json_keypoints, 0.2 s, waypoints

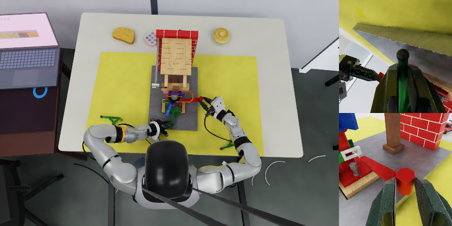R 350 -160 72, 70 66 -25, 69 -73 1, 19. L 251 -20 35, 37 -76 -54, 54 65 -54, 9. Camera -5 0 1024, 30 -1 -96, 0 -100 1
{"right": {"points": [265.2, -239.7, 102.9, 336.3, -145.9, 72.3, 363.2, -174.4, 72.7]}, "left": {"points": [207.0, 71.3, 99.8, 258.7, -10.3, 27.1, 243.0, -28.9, 42.7]}}

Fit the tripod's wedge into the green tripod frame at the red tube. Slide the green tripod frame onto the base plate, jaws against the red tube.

{"right": {"points": [264.8, -240.1, 102.4, 342.8, -153.4, 72.6, 356.5, -168.0, 72.7]}, "left": {"points": [206.2, 71.0, 99.4, 256.6, -13.3, 29.7, 245.7, -26.2, 40.3]}}
